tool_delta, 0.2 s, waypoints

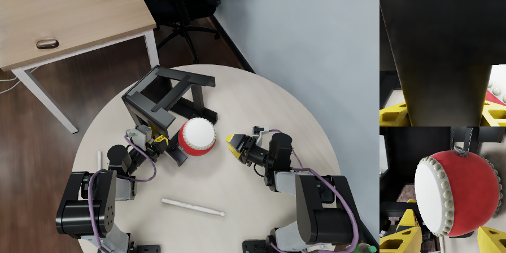R 122 778 378, -79 26 56, 27 96 -6, 44. L -124 750 406, 60 7 80, 80 -15 -59, 40. Camera 889, -2 87 50, 100 2 0

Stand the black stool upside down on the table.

R512474499493492471523 L507459493507501502460
